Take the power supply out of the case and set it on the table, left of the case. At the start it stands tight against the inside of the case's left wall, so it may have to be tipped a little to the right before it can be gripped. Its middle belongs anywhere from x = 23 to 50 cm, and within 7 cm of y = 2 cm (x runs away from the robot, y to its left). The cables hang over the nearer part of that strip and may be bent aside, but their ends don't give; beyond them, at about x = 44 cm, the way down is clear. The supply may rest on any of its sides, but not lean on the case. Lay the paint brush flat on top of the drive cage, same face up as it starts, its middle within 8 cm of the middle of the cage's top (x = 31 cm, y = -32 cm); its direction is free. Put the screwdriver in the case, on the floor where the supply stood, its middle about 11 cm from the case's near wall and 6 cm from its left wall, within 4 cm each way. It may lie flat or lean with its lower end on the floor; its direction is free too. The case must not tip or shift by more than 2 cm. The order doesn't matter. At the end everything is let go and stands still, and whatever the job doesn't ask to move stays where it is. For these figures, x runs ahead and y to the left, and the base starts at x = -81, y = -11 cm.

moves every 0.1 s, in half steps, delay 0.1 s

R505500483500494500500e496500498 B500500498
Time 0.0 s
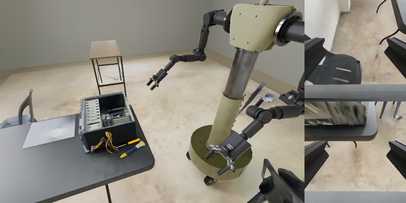C534 R490675557432566469462504592079e613621612 L572675365431565468459501591079e698621417 E500545

R523494436504478500500e488498497 L496492498
R551486382507458499500e478498495 L494494498
R579480340510440502500e467496495 L497496497
R612476320511426505500e461492494 L499496497
R645472318515414506500e455490494 L499496497
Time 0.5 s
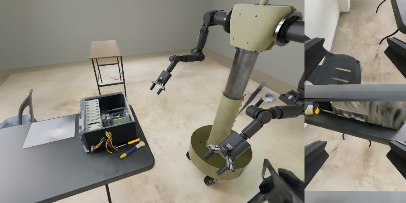C534 R508672524451569448426498567079e607620611 L572675366431565468459501591079e698621417 E500545

R667472339515410511500e451488492
R684478370514408513500e454486496
R691484405513408514500e451486497
R675488442512416514500e455486498
R651496473511428511500e461486499
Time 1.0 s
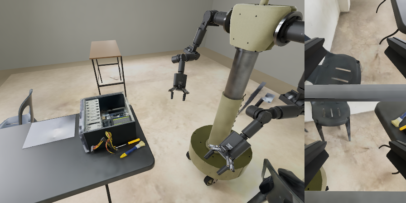C534 R557667493496575434402483487079e596617610 L572675366431565468459501591079e698621417 E500545

R612498492507446509500e472490499
R563500501504468506500e484494502
R524502499501488503500e493498501
R503502499
hold
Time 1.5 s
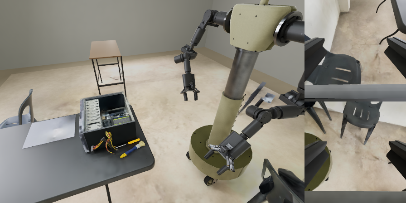C534 R572666492510577437410480461079e591615609 L572675366431565468459501591079e698621417 E500545

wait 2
L501506509e499500502
L500522535504500495500e497502503
L505542565509500489500e494502504
L511556592513500486500e493502506
L516562611513500484500e493504510
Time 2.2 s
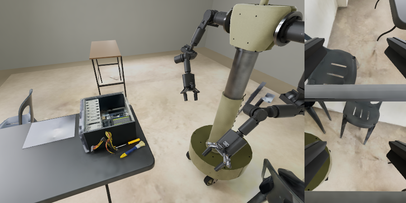C534 R572666492510577437410480461079e591615609 L572682378435571472458498591079e697621418 E500545

L523562623511498481500e493504512
L532556629508496482500e491504516
L536546624504496485500e495504517
L541536618502496486500e495504517
L538522610499494491500e495504517
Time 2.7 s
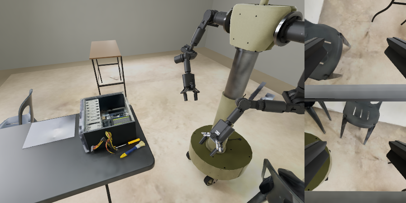C534 R572666492510577437410480461079e591615609 L581696411449582475454498589079e696622422 E500545

L535510596498492495500e497502518
L531502581498494499500e497502516
L525496563497496501500e501502513
L520494545497496501500e500502511
L510496528e499500506
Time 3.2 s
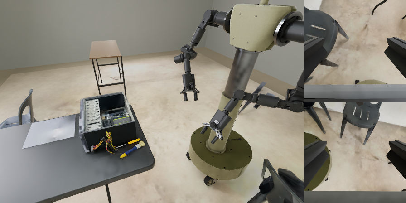C534 R572666492510577437410480461079e591615609 L589696431451582471448500586079e694623425 E500545

L502498510e499500502
hold
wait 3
B505499499
B510498499
B515497499
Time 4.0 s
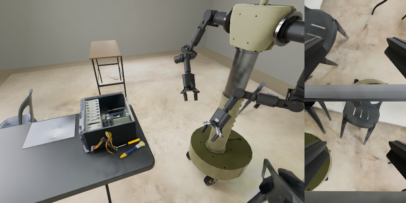C534 R572666491510577437410480461079e590615609 L589696432451582471448500586079e693623426 E500545

B518496499
B519495500
B519495500
B519495499
B518495499
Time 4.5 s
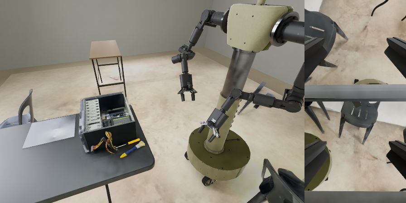C534 R566666490510577437410480461079e585615608 L583696431451582471448500586079e688623425 E500545

B518495499
B518495499
B519495499
B519495499
B519495500
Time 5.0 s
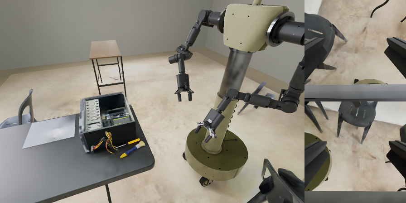C534 R560666489510577437410480462079e579615607 L577696430451582471449500586079e682623424 E500545

B519495500
B519495499
B519495499
B519495499
B518495499
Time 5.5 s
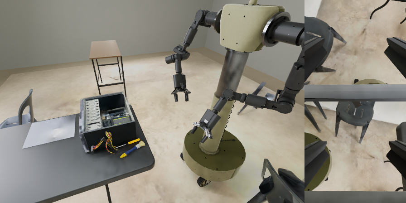C534 R554666488510577437410480462079e573615606 L570696429451582471449500586079e675623422 E500545

B518495499
B518495499
B519495500
B519495500
B519495499
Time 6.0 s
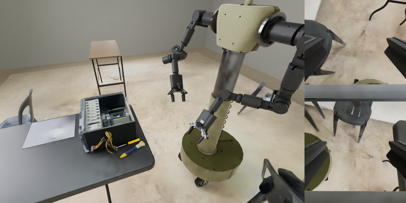C534 R548666487510577437410480462079e567615605 L564696428451582471449500586079e669623421 E500545

B519495499
B519495499
B519495499
B518495499
B518495499
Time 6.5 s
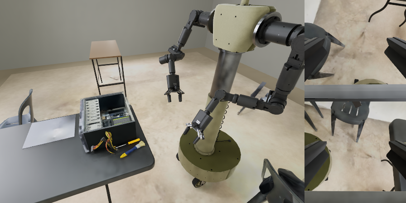C534 R541666487509577437410480462079e561615604 L558696427451582471449500586079e663623420 E500545

B518495499
B519495500
B519495499
B519495499
B519495499
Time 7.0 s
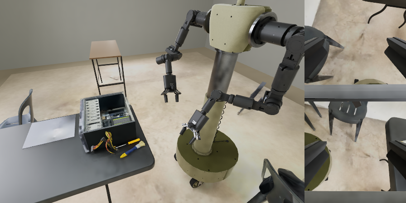C534 R535666486509577437410480462079e555615603 L551696426451582471449500586079e656623419 E500545

B519495499
B519495499
B519495500
B518495500
B518495499
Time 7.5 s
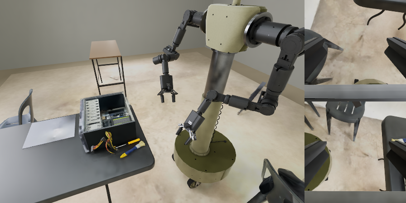C534 R529666485509577437410480462079e549615602 L545696426451582471449500586079e650623418 E500545

B518495499
B519495499
B519495499
B519495499
B519495499
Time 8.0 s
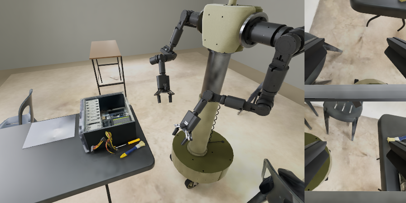C534 R523666484509577437409480463079e543615602 L539696425451582471450500586079e644623417 E500545

B519495499
B519495499
B519495499
B518495499
B518495500
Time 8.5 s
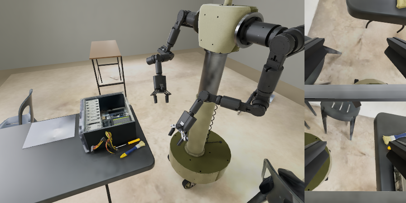C534 R516666483509577437409480463079e537615601 L532696424451582471450500586079e637623416 E500545

B518495500
B519495499
B519495499
B519495499
B519495499
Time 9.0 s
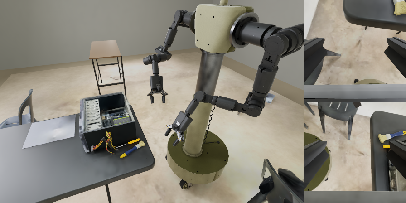C534 R510666482509577437409480463079e531615600 L526696423451582471450500586079e631623415 E500545

B519495499
B519495499
B518495499
B518495500
B518495500
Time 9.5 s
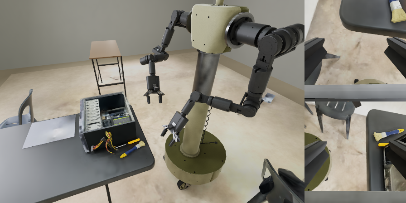C534 R504666481509577437409480463079e525615599 L520696422451582472450500587079e625623414 E500545

B519495499
B519495499
B519495499
B519495499
B519495499
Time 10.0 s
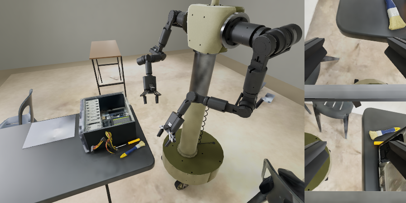C534 R498666481509577437409480463079e519615598 L514696421451582472450500587079e618623413 E500545

B519495499
B519495499
B518495499
B518495500
B518495500
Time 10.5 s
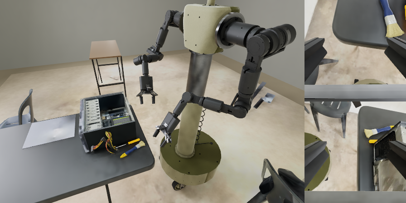C534 R492666480509577437409480463079e513615597 L507696420451582472450500587079e612623412 E500545

B519495499
B519495499
B519495499
B519495499
B519495499
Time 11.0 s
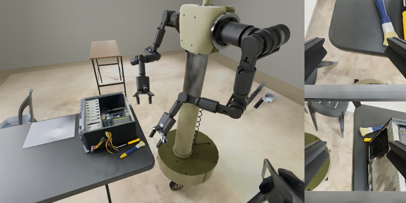C534 R486666479508577437409480463079e507615596 L501696420451582472450500587079e606623411 E500545

B519495499
B519495499
B518495500
B518495500
B518495499
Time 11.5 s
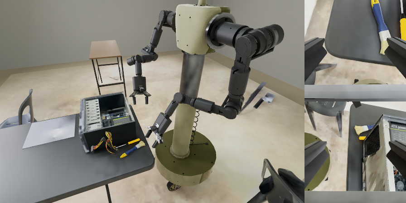C534 R479666478508577437409480464079e501615596 L495696419451582472450500587079e599623410 E500545

B519495499
B519495499
B519495499
B519495499
B519495499
